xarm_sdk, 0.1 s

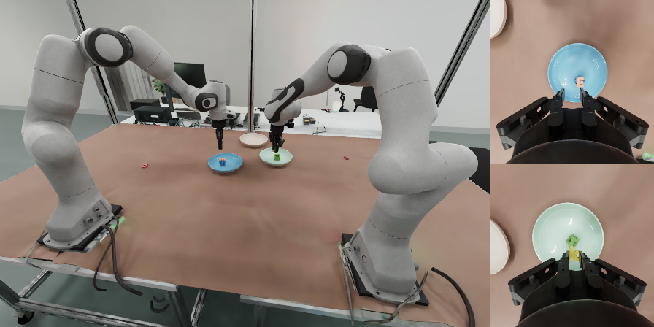R 580 -180 88, 0 0 -100, -83 -56 0, 20. L 496 123 128, 0 0 -100, -97 -26 0, 33. Camera -470 -168 625, 84 13 -53, 16 -99 0
right.set_servo_cartesian([579.9, -180.4, 88.2, -180.0, -0.1, -56.3])
right.set_gripper_position(198)
left.set_servo_cartesian([495.6, 123.4, 128.3, -180.0, 0.3, -75.0])
left.set_gripper_position(334)

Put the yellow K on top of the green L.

right.set_servo_cartesian([579.6, -180.1, 88.4, -180.0, -0.2, -56.3])
right.set_gripper_position(1)
left.set_servo_cartesian([494.4, 123.4, 128.8, -180.2, 0.2, -75.0])
left.set_gripper_position(333)
